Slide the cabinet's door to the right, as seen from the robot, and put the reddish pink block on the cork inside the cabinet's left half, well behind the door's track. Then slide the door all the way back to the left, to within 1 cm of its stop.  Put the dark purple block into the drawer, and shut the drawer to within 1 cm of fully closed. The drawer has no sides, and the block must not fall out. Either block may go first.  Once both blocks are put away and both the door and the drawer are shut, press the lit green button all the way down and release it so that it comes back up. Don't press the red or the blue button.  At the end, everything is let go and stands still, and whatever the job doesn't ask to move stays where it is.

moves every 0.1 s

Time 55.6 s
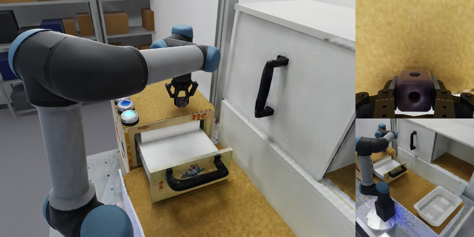C535 R504628463500600500598500520032

R507480488
R507480487
R507479487
R506481488
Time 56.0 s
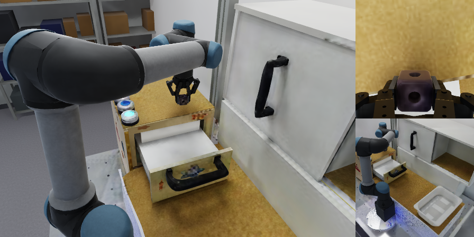C535 R505624460500600500598500520032

R505486491
R504490495
R503494497
R502496499
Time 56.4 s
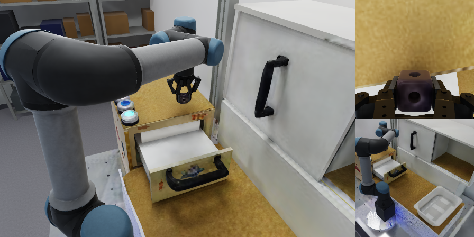C535 R505621458500600500598500520032

R502498500
R502498500
R502499500
hold
hold
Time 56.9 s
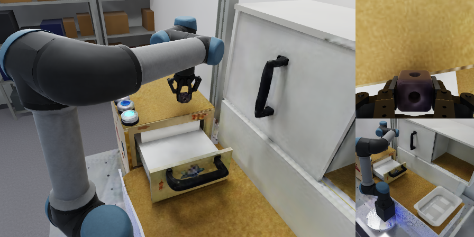C535 R506621458500600500598500519032

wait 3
R501504495
R503514480
R505529459
R506546436
R503561416
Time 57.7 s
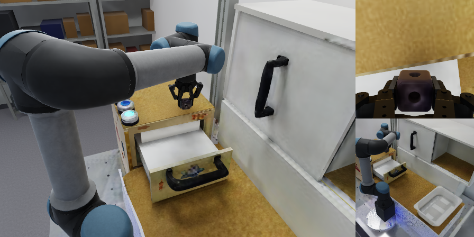C535 R508626450500600500598500519032

R498571404
R491575401
R486570410
R485557429
